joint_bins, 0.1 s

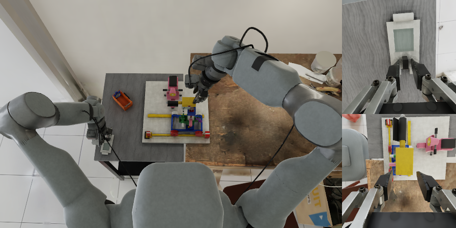R joints -94 -71 58 94 85 -22 -56, 468 -76 319, 3 23 -97, 100 -3 3, 45. L joints -60 -57 143 -100 32 -31 11, 393 340 16, -3 1 -100, 9 100 0, 19. Camera -7 4 1229, 40 2 -91, 1 -100 -1

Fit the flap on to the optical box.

128 128 128 128 128 128 128 114 128 128 128 128 128 128 128 40
